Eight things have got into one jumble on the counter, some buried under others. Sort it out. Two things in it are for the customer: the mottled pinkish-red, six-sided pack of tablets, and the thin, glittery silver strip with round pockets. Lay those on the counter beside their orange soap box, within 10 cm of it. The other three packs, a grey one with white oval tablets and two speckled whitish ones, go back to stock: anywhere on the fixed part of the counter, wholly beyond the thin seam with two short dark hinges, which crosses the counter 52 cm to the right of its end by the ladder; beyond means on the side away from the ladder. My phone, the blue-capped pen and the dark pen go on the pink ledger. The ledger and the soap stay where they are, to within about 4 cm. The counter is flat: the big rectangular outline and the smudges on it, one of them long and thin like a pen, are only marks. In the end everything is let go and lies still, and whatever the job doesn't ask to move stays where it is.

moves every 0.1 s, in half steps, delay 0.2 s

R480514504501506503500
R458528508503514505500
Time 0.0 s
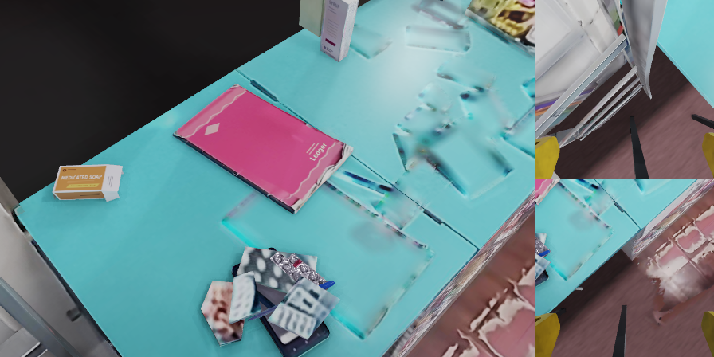C552 R576595309498587549600500504095 L399599296499590543600499506095

R436540511502520507500
R433536514508528509500
R445528516510532507500
R448528519512538508500
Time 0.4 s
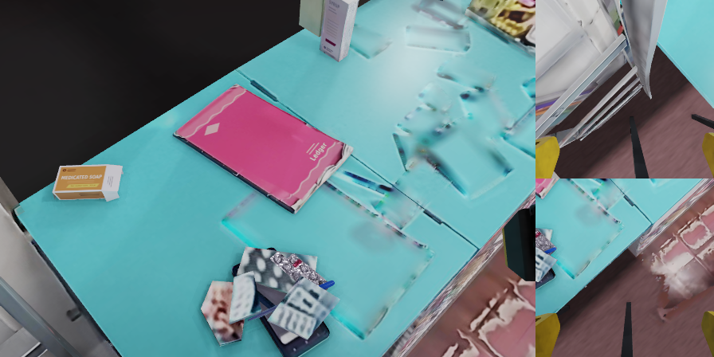C552 R567602310497588547600502503095 L399599296499590543600499506095

R445528521512540510500
R440532523512540510500
R465518518510534507500
R464524520510534507500
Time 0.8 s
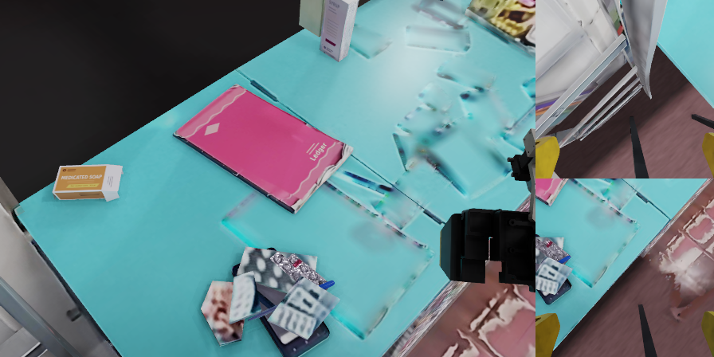C552 R556609311500587548600505492095 L399599296499590543600499506095

R457532522508536507500
R439544521508536509500
R457532518506528506500
R460530519508532507500
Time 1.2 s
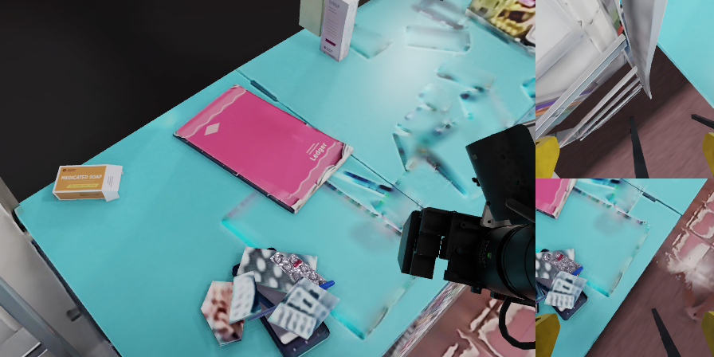C552 R547613313503586551598508480095 L399599296499590543600499506095

R458528520508534507500
R442542519508534507500
R433550519506534508500
R437550520508538509500
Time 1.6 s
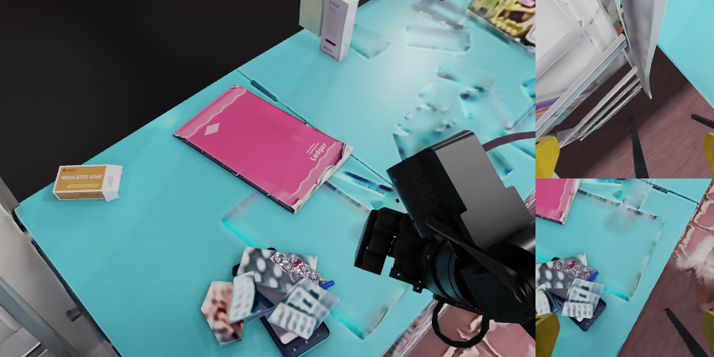C552 R538619316506585552594512469095 L399599296499590543600499506095

R438544523510538509500
R461526517509530505500
R461524517511530506500
R455522522511530506500
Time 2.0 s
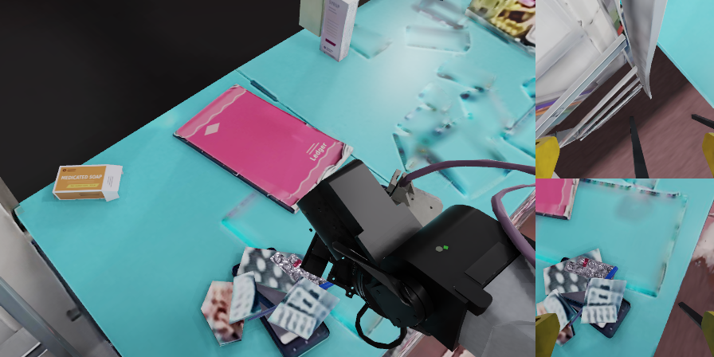C552 R526629317510586550589515458095 L399599296499590543600499506095

R445530522511530506500
R450538520509526505500
R465534516508524502500
R476526516506520500500
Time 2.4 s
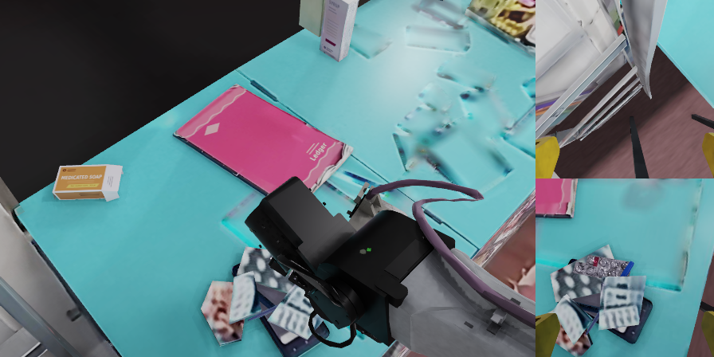C552 R518636319513585550584517448095 L399599296499590543600499506095

R481518515507518498500
R486510510507512498500
R493508508505510497500
R500508508504508495500
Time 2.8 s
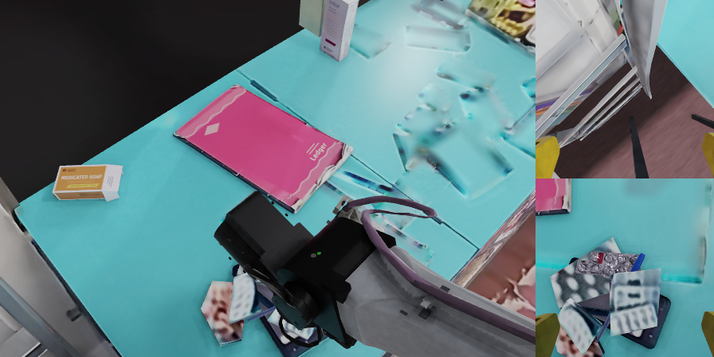C552 R513642320516585549579519442095 L399599296499590543600499506095

R502512507502506492500
R500514506502504492500
R501512504502504492500
R501512504502504492500
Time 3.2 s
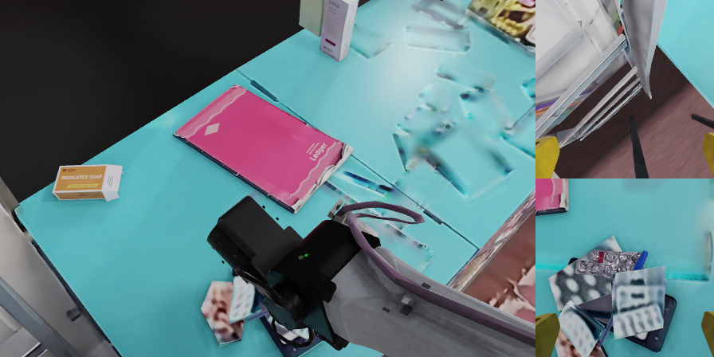C552 R512645321517585549578519440095 L399599296499590543600499506095

R503512503500504492500
R504508501500502492500
R504502501502502492500
R504498501502502494500
